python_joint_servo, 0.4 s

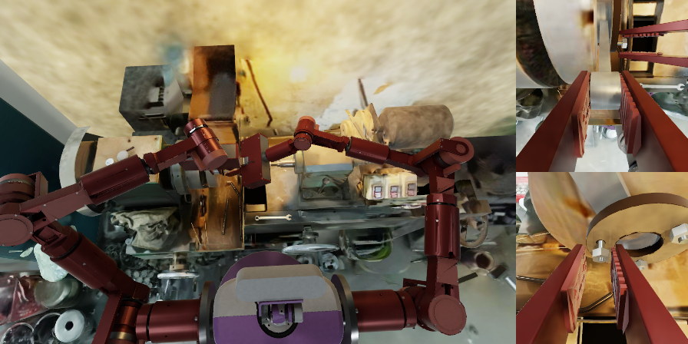R joints 11 77 1 -85 115 46 -26, 444 121 193, 0 77 -64, 100 0 1, 16. L joints -68 74 33 -101 -144 76 -61, 416 156 274, 9 0 -100, 0 -100 0, 16. Camera 62 32 1105, 38 -1 -92, -5 -100 -1
right.servo_j([0.194, 1.342, 0.018, -1.476, 2.001, 0.798, -0.457])
right.gripper.move(0.016)
left.servo_j([-1.194, 1.292, 0.570, -1.756, -2.507, 1.322, -1.056])
left.gripper.move(0.016)

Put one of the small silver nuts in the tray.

right.servo_j([0.193, 1.358, 0.020, -1.452, 2.007, 0.820, -0.466])
right.gripper.move(0.015)
left.gripper.move(0.000)
